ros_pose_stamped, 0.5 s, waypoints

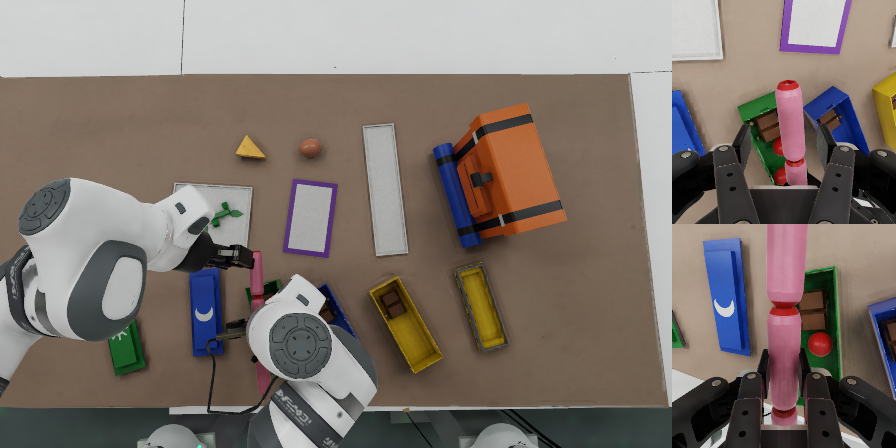R 350 148 135, -3 35 -94, 8 -93 -35, 26. L 463 183 175, -17 -34 -92, -1 -94 35, 56. Camera 450 -11 870, 12 1 -99, -1 -100 -1
right_pose: {position: {x: 0.3503, y: 0.1478, z: 0.1346}, orientation: {x: -0.983, y: -0.044, z: 0.009, w: 0.178}}
right_gripper: {position: 0.0257}
left_pose: {position: {x: 0.4632, y: 0.1829, z: 0.1747}, orientation: {x: 0.980, y: -0.022, z: -0.082, w: 0.178}}
left_gripper: {position: 0.0560}

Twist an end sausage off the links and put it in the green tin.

right_pose: {position: {x: 0.3460, y: 0.1432, z: 0.1383}, orientation: {x: -0.981, y: -0.034, z: 0.007, w: 0.192}}
right_gripper: {position: 0.0000}
left_pose: {position: {x: 0.4475, y: 0.1684, z: 0.1713}, orientation: {x: 0.976, y: 0.015, z: -0.097, w: 0.192}}
left_gripper: {position: 0.0561}
